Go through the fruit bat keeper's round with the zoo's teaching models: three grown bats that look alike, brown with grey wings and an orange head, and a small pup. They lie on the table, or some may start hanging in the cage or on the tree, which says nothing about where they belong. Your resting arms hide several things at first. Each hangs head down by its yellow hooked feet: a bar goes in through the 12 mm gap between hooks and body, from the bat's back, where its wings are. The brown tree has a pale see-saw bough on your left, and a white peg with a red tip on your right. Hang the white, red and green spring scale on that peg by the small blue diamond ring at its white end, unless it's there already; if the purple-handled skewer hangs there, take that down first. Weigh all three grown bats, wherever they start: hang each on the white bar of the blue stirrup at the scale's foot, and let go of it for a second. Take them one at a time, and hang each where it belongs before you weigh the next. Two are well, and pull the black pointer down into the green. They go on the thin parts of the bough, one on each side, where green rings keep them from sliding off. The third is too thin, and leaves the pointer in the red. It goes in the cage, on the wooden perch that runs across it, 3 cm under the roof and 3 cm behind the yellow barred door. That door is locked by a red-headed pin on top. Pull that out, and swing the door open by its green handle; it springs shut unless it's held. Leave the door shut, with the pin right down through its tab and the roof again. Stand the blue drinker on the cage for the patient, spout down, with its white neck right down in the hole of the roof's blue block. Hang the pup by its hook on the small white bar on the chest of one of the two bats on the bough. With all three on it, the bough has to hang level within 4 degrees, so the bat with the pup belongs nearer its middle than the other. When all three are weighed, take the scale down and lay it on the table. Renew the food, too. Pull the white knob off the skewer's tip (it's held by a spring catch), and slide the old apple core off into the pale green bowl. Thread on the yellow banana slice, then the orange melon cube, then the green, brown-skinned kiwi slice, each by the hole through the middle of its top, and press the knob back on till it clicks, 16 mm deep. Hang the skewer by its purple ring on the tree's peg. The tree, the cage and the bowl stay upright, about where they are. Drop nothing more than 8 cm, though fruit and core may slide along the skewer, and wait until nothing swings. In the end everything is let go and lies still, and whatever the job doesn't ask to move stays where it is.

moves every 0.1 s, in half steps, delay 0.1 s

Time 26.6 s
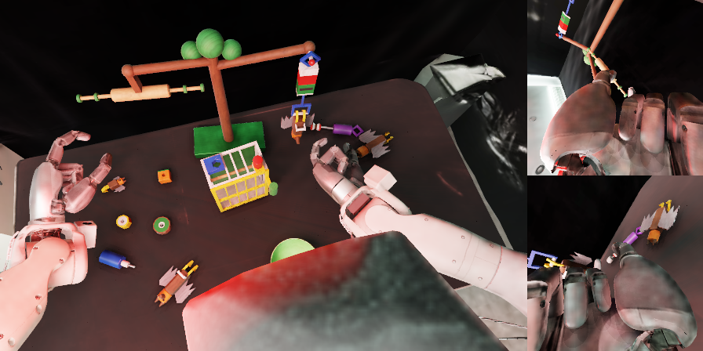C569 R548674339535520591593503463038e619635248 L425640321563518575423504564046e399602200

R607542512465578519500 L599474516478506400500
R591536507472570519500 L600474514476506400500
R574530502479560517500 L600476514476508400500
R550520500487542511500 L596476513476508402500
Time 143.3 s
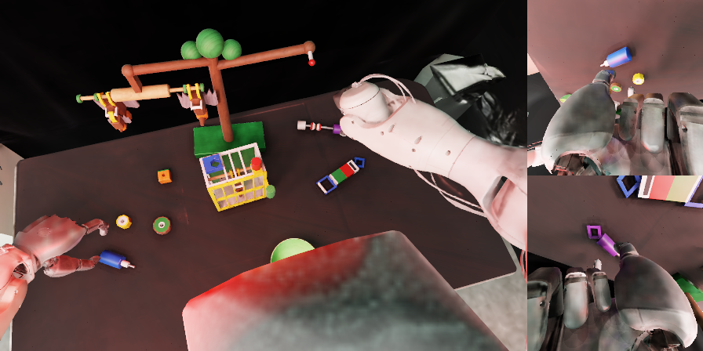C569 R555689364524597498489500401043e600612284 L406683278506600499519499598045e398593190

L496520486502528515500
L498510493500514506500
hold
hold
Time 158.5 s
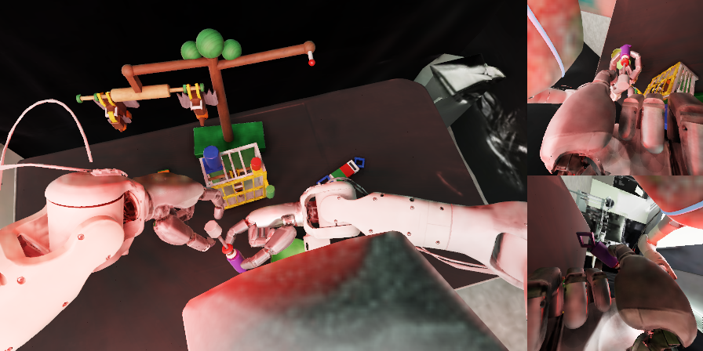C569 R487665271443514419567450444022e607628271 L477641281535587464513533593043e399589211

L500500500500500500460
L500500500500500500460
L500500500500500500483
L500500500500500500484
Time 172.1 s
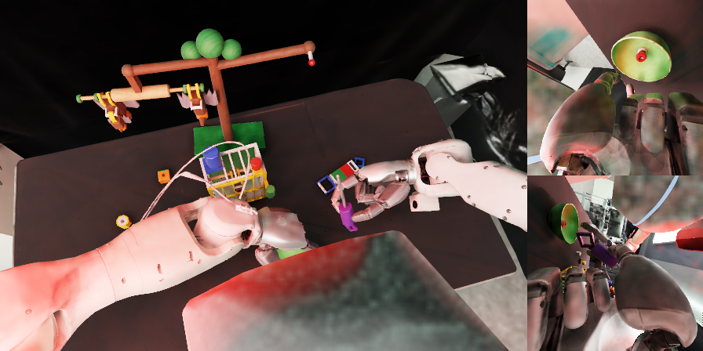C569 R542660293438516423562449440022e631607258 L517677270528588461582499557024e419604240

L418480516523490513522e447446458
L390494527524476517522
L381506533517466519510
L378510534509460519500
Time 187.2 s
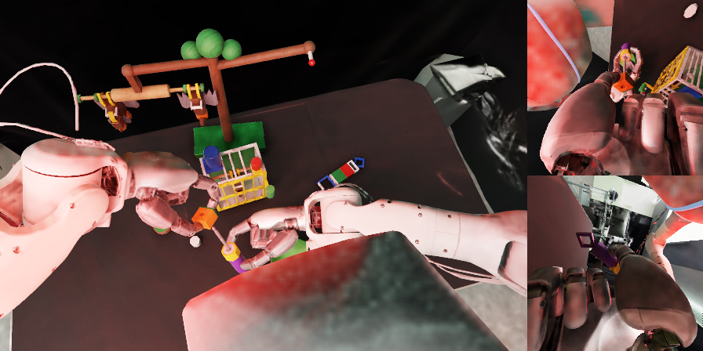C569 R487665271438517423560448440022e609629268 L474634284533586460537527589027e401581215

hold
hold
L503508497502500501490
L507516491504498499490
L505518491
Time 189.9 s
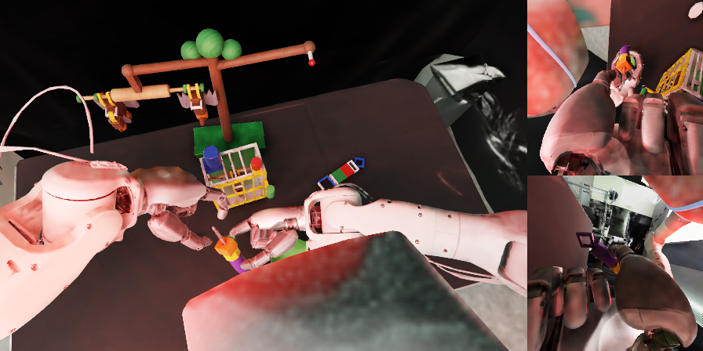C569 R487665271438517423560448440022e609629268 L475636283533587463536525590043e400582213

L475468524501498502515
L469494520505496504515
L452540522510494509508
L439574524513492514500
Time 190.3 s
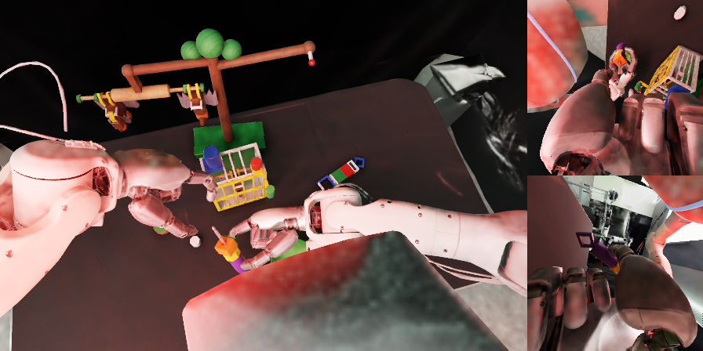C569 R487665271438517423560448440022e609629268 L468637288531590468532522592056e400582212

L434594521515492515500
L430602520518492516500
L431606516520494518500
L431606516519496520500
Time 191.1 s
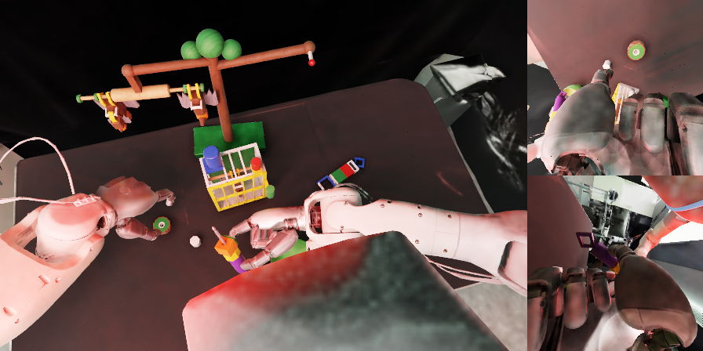C569 R487665271438517423560448440022e609629268 L439680295505600495524503597056e400591211

L476558504509504511500
L487538501503502505500
L493518502
L499506502
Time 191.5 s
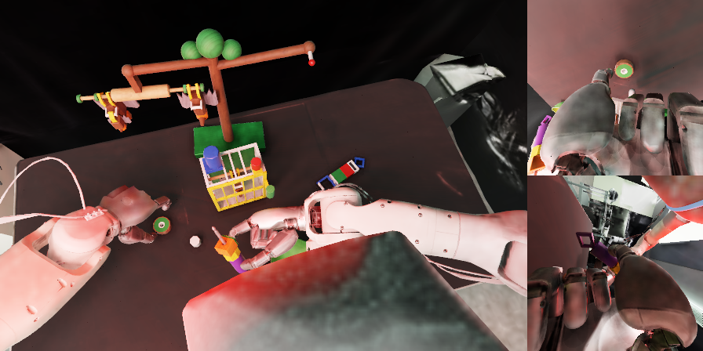C569 R487665271438517423560448440022e609629268 L435689296500600499526501597056e401594214

L499500502
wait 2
L500514500
L498530499
L499536498
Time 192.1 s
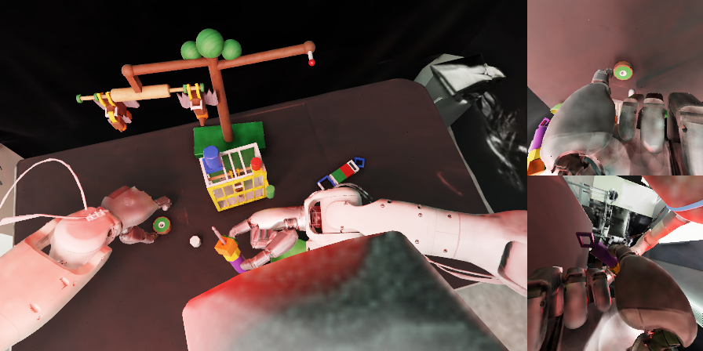C569 R487665271438517423560448440022e609629268 L435692296500600500526500597057e401596215

L501534498
L501528498
L500522500
L500510500
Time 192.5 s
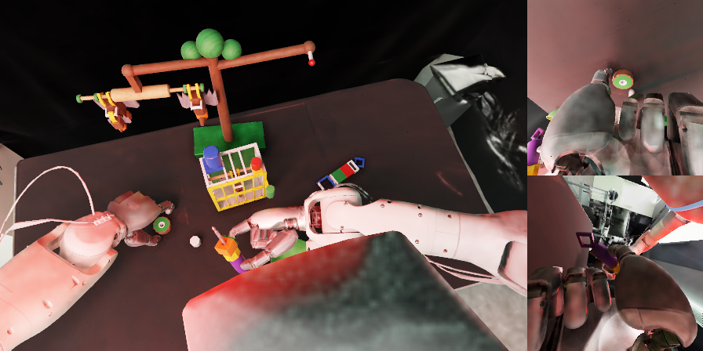C569 R487665271438517423560448440022e609629268 L435698296500600500526501597057e402598217

hold
L500500500502500499460
L500500500502500499460
L500502500500500500463
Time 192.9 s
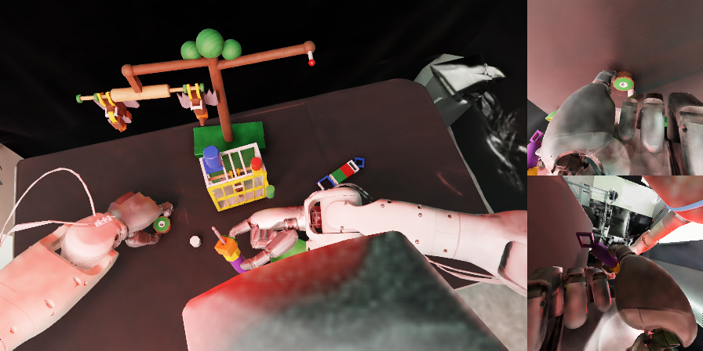C569 R487665271438517423560448440022e609629268 L435699296500600500526500597040e402598217

L500500500500500500463
L498500499500500500463
L498500499
L500500500
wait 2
L500480500
L500460500
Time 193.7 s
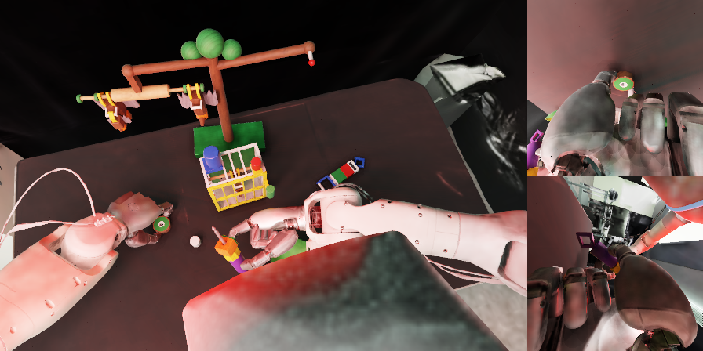C569 R487665271438517423560448440022e609629268 L435697296500600500526500597040e402597216

L506440502499500498490
L511430499495498496490
L530414496489496488490
L550400493485496481490
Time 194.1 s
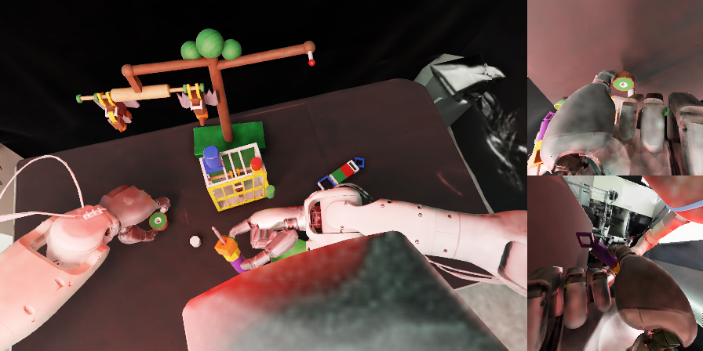C569 R487665271438517423560448440022e609629268 L439682295505600495525504597040e400592212

L556394493483498481490
L559396490480500482490
L562396488480502482490
L562394488482504482490
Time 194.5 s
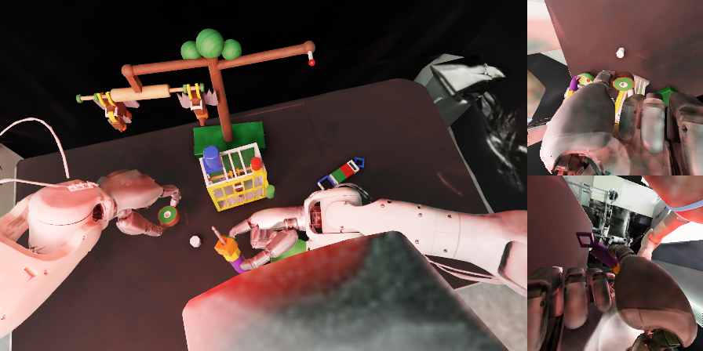C569 R487665271438517423560448440022e609629268 L452660293519596481525514596040e399586211

L562396486482506482490
L565398485482506484490
L561408484483508487490
L555420482487508488490
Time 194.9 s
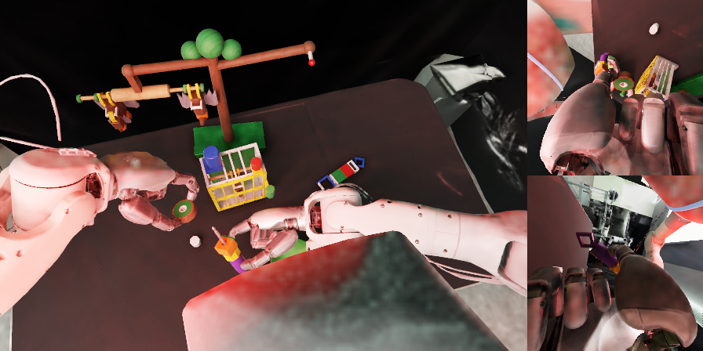C569 R487665271438517423560448440022e609629268 L465639289529590467532524592040e400582213

L547448482490506491490
L536476483493504494490
L523500484
L512518487
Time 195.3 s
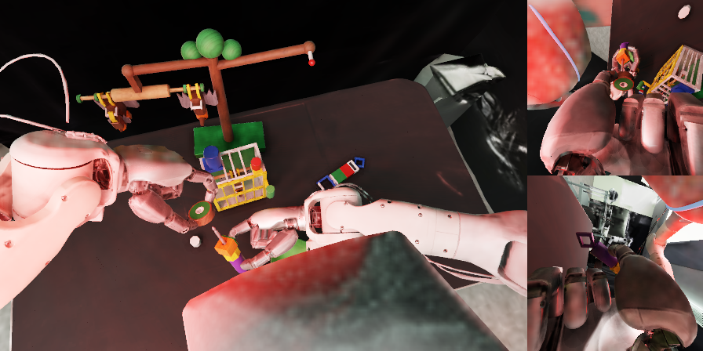C569 R487665271438517423560448440022e609629268 L473632286532586461536527589040e401580215

L506514493
hold
hold
hold
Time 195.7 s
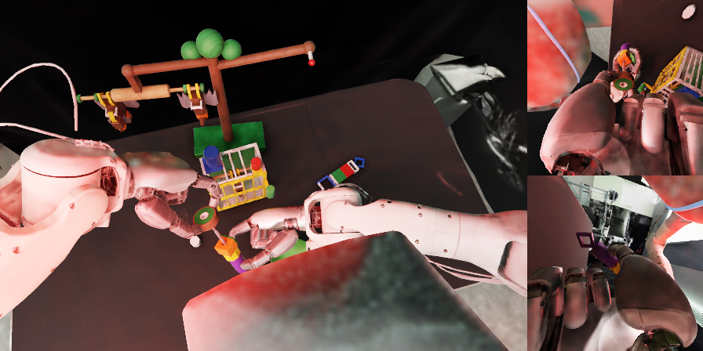C569 R487665271438517423560448440022e609629268 L474634285532586461536527589040e401581214

L503506497
L507512491
L507514491501498498490
L506514493
L504514493
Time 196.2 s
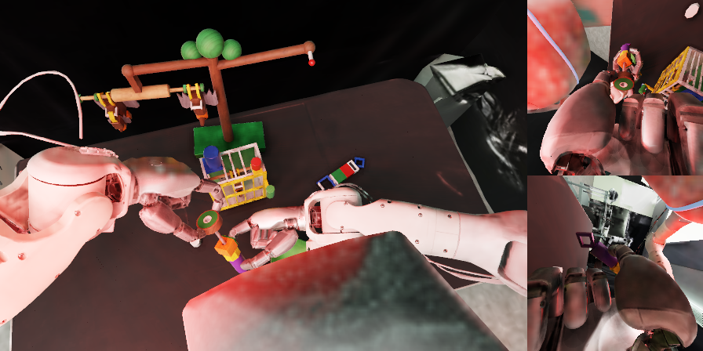C569 R487665271438517423560448440022e609629268 L475637283533586462536526590040e400582214

L504512493
L506516493
L507520491
L507520490
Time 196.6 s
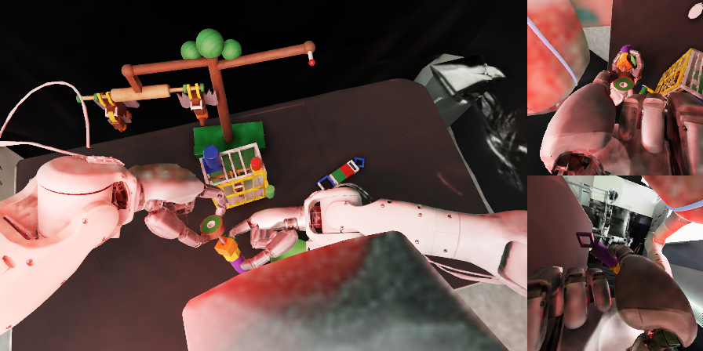C569 R487665271438517423560448440022e609629268 L477640281534586462536526590040e400583213

L507520491
L504512495
hold
hold
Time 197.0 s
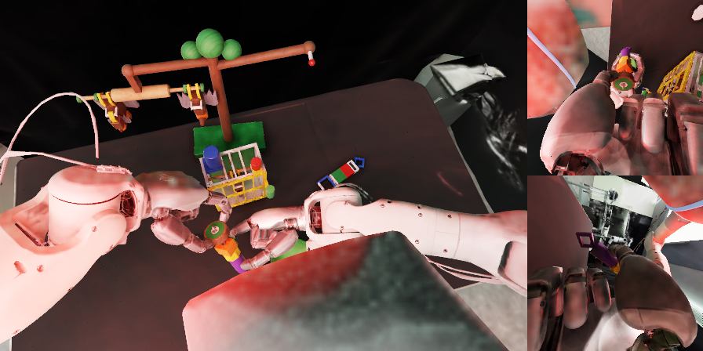C569 R487665271438517423560448440022e609629268 L477642280534586461536526590040e400583213

hold
L500500500500500500520
L500500500500500500520
L500500500500500500518
hold
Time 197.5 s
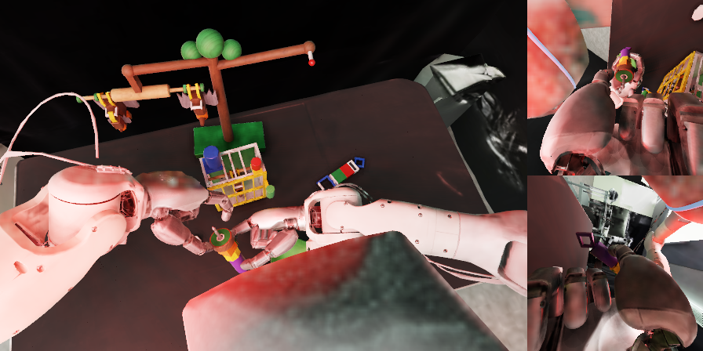C569 R487665271438517423560448440022e609629268 L477642280534586461536526590054e400583213

hold
hold
hold
L493482509
L486462519
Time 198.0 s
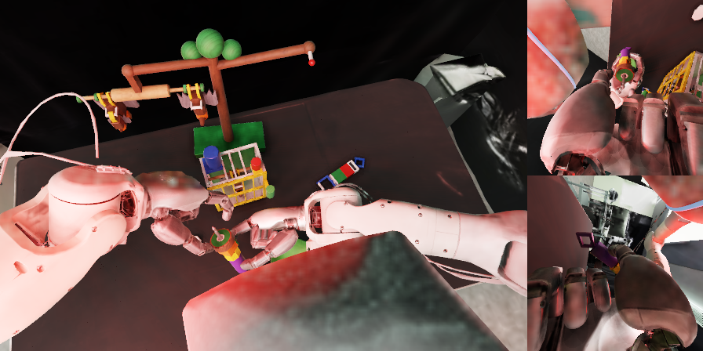C569 R487665271438517423560448440022e609629268 L477641281533586462536526590054e400583213

L484452520
L484452518
L479490517505504504485
L475526516510506507485
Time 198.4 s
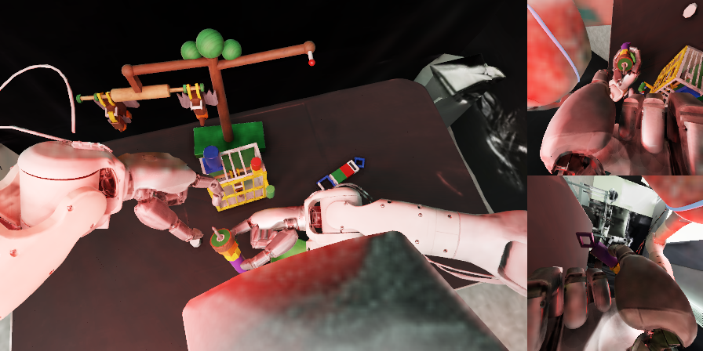C569 R487665271438517423560448440022e609629268 L472635286531588464537524590045e400582214

L473572509516508509494
L470604504522514510500
L467620499525520513500
L468622497529526516500
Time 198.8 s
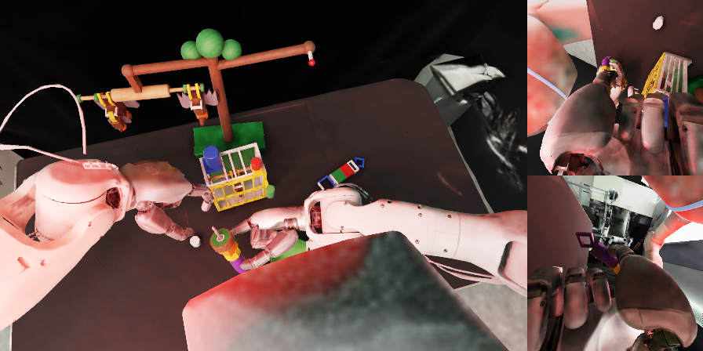C569 R487665271438517423560448440022e609629268 L465658287518596478546511588041e400586214

L471622494529532516500
L473620494529534516500
L477608493525532515500
L481590495520528512500
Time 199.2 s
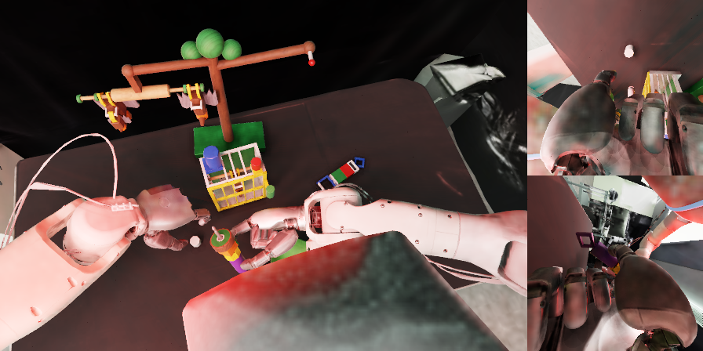C569 R487665271438517423560448440022e609629268 L459680287504600494564502577041e401591216

L488562497510518507500
L495542496505510504500
L498520499504506501500
L501506498e502494509
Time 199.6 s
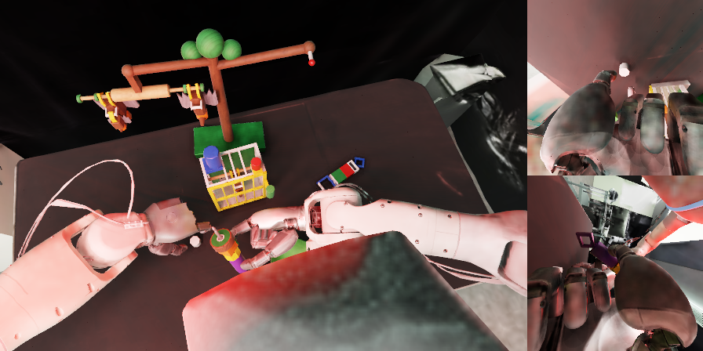C569 R487665271438517423560448440022e609629268 L457689286500600500571500571041e403594219

Le502492507
hold
hold
hold
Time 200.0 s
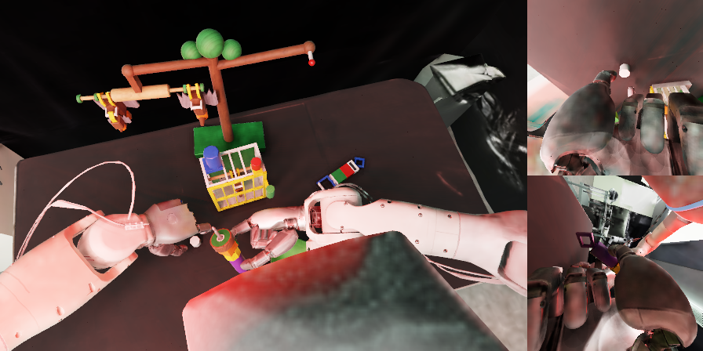C569 R487665271438517423560448440022e609629268 L457690286500600500571499570041e403594221

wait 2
L500516500
L500532500499498502500
L501536498
L502532501
L500526500
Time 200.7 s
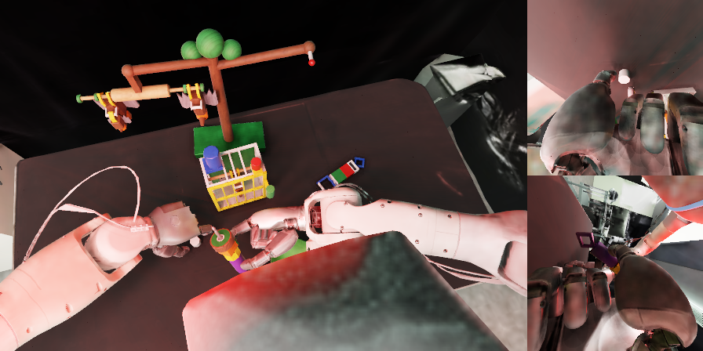C569 R487665271438517423560448440022e609629268 L457696286500600500570500571041e404596223

L500522500
L500512500e507498512
L501504498e504492509
L499500502500500500460
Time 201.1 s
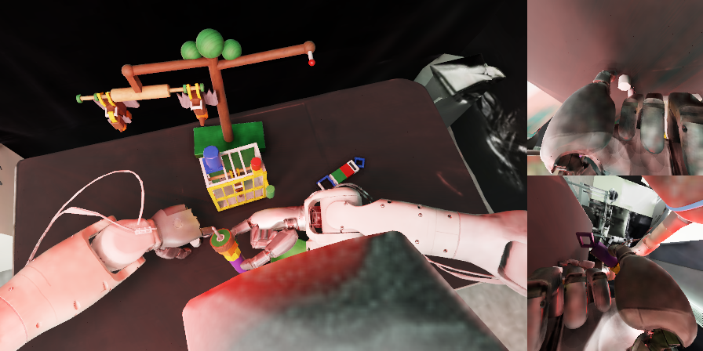C569 R487665271438517423560448440022e609629268 L457699286499600500570500571041e405597225

L502500501500500500460
L502500501500500500484
L500500500500500500484
L500500500500500500484
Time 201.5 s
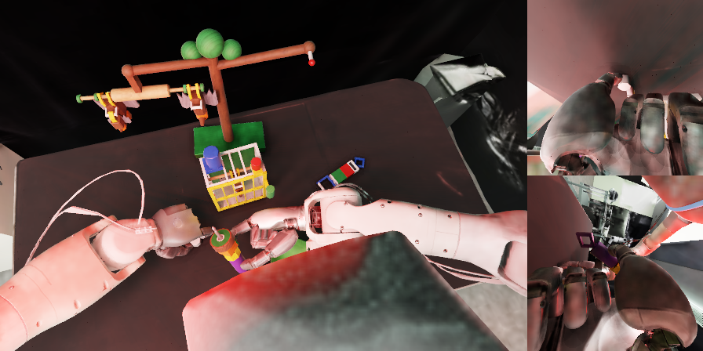C569 R487665271438517423560448440022e609629268 L457699286500600500570500571019e405596224

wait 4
L500478500
L500456500
L501436502497494497490
L503424503493490496490
L512402508486480492490
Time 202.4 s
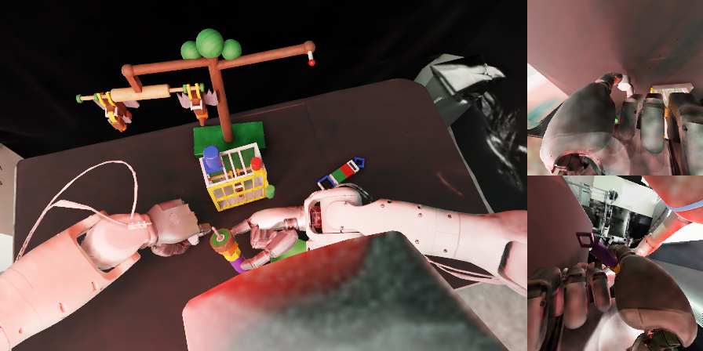C569 R487665271438517423560448440022e609629268 L459684286502600495566502575019e402590220

L521382508479470488490
L524376509475468485490
L524378509473470484490
L527376506473474486490
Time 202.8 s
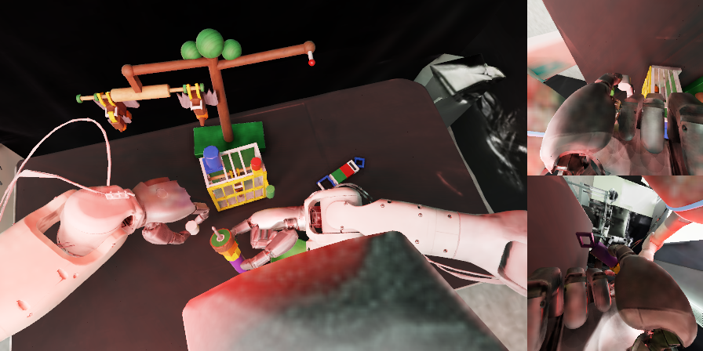C569 R487665271438517423560448440022e609629268 L464657288517596478548512587019e401583216

L528378504475476487490
L529388500477480487490
L530398496478484490490e505466504
L530430490482492491490e505474505
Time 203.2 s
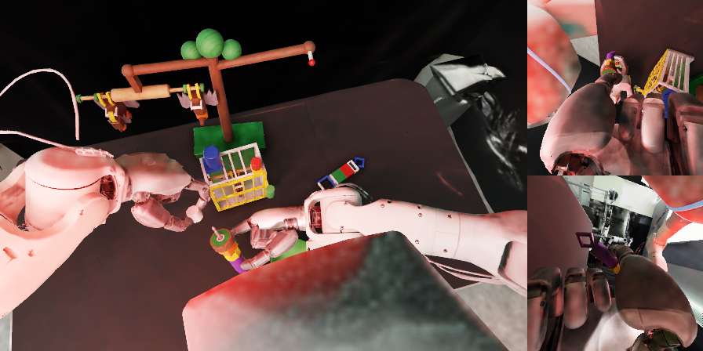C569 R487665271438517423560448440022e609629268 L470636287528589465537523590019e401578215

L529460485487496494490
L521494485492498498490
L512518489
L504516495
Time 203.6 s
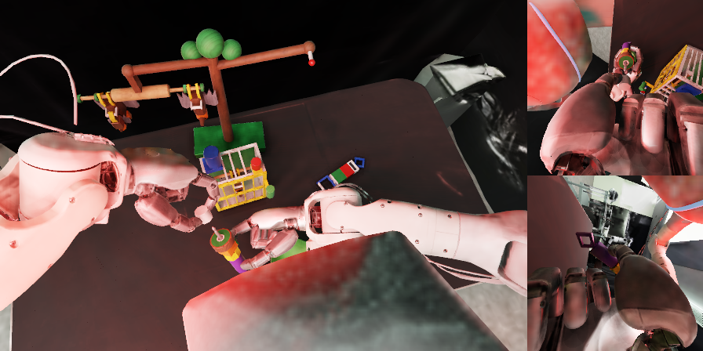C569 R487665271438517423560448440022e609629268 L475633284531586460537528589018e402576216

L501504498
hold
hold
L503508497505496497490
L506518493509494496490
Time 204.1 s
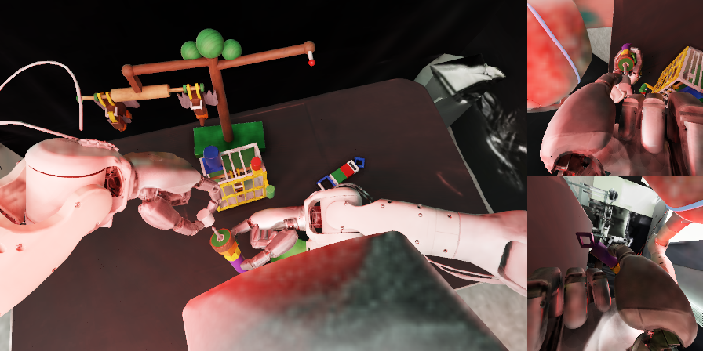C569 R487665271438517423560448440022e609629268 L475634284532587462536526590018e401577215

L504520493507496498490
L504514493
L506514493
L505514495
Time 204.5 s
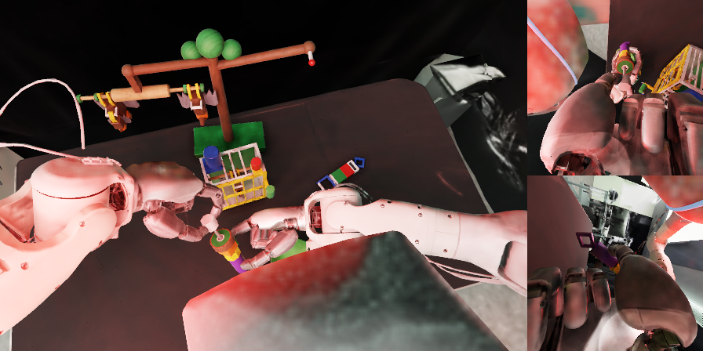C569 R487665271438517423560448440022e609629268 L477638282534587465535523591018e400579213

L504514495
L504514495
L504512495
L504512495
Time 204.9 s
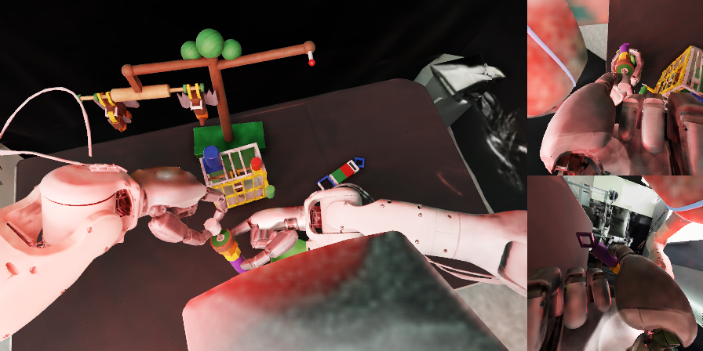C569 R487665271438517423560448440022e609629268 L477641281534587465535523591018e400579213

L503506497
hold
hold
hold
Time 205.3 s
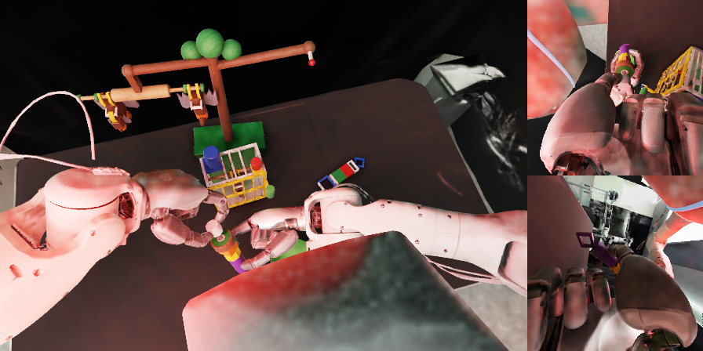C569 R488666271438517423560448440022e609629268 L478641281534588466534522591018e400580213

L501502498500500500524
L501502498500500500524
L501502498500500500517
hold
hold
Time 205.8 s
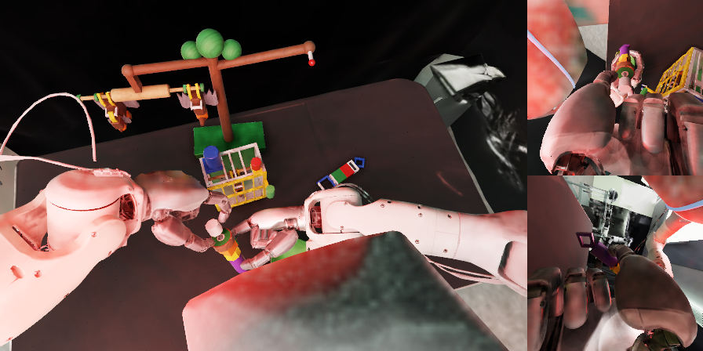C569 R487665271438517424560448440022e609629268 L478641281534587465535523591036e400579213

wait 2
L493482510
L487464517
L484460518
L482462520
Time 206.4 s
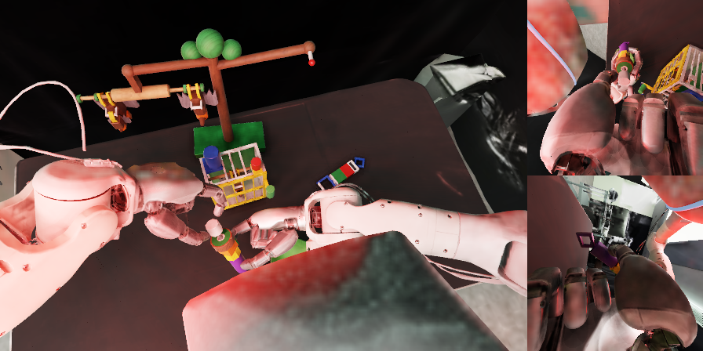C569 R487665271438517424560448440022e610629267 L475636284534588466534522591036e400578212

R507478510487510503490 L456482523499488502500
R515456519474522505490 L434502527501478504500
R528432539450536509490 L411524529504468507500
R539412555428548513490 L396538531506462508500
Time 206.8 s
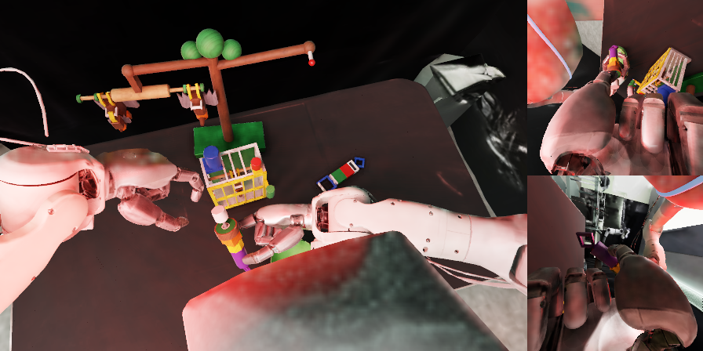C569 R490655275426497433554437444022e615627264 L462635290535589473520522596036e399579208

R544420566420548513490 L390546529507460506500
R542432572415544513490 L390548527507462506500
R538444577414540517490 L392548523507462506500
R536456577415538520490 L392546523509462507500
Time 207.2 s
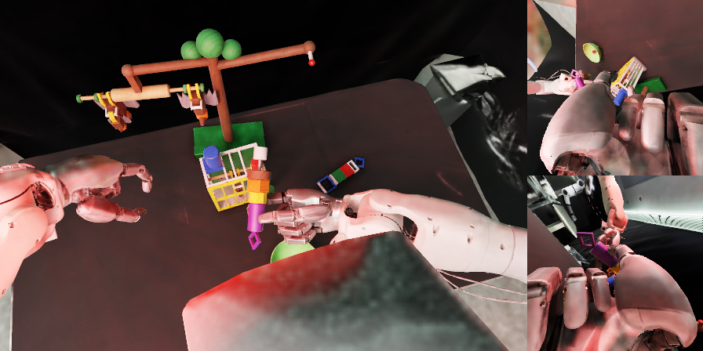C569 R499639291413457478548416475022e624623257 L438645296537592488490516598036e398583200

R537464575417534522490 L392544521510462507500
R538468573418532527490 L395544520510464507500
R538468573420530531490 L408536516509470505500
R539468574421530536490 L422530511509476505500
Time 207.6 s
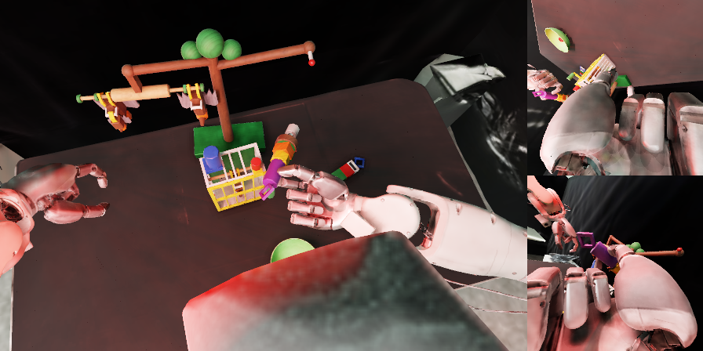C569 R507631308425443532564425515022e627621254 L416654301533594505464508593036e397585196

R541470574422530542490 L446522508507484504500
R544472573422530547490 L465514505503490503500
R542472572426530550490 L485506502
R542472572429530553490
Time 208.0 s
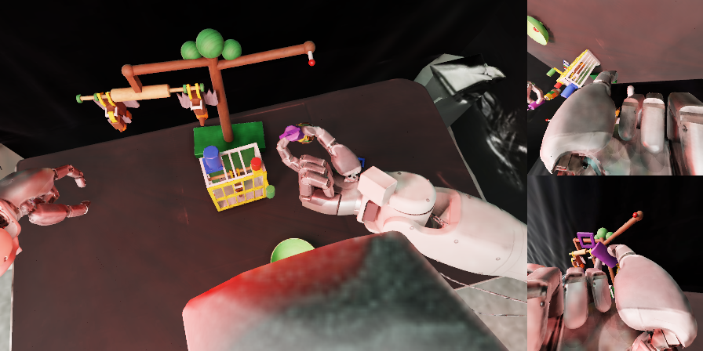C569 R517624326461459583592474530022e627624252 L407657302530595511456504590036e397586195

R532478569445524547490
R525482565460518539490
R511490551480508519490
R498496537
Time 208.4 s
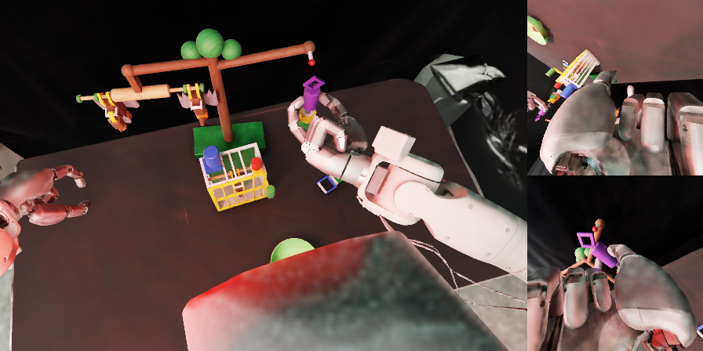C569 R522621338478474594597501523022e624627252 L407657302530595511456504590036e397586195

R497498518
R499498504
hold
hold
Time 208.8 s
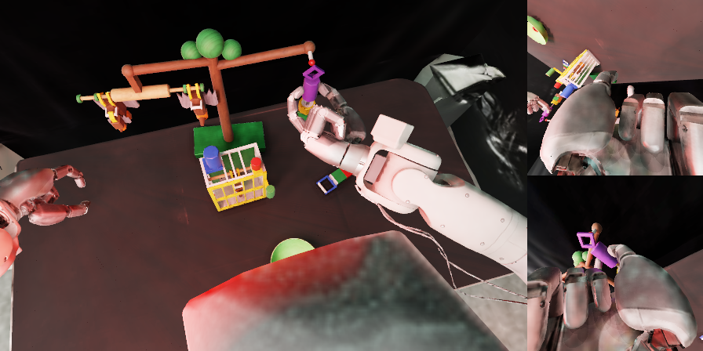C569 R521621341478474594597501523022e621629254 L407657302530595511456504590036e397586195

R499498512499502502490
R498496522501504504490
R495498524
R495498524
R497498524
